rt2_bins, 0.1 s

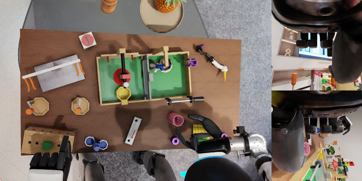R 162 -139 226, 58 69 -44, 76 -65 -2, 56, tips -30 -62 208, -30 -135 218, -11 -72 124, 12 -75 124, 33 -86 130. L 141 256 346, 83 -25 -49, 51 1 86, 30, tips 3 80 199, 4 127 207, 10 76 122, 32 81 120, 54 87 122. Camera 314 189 1016, -4 -18 -98, 3 -98 18

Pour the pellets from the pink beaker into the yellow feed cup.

0 129 129 126 127 129 128 98 128 128 128 128 128 128 128 128 128 128 128 128 128 128 128 128 128 128 128 129 128 182 128 128 128 128 128 128 128 128 128 128 128 128 128 128 128
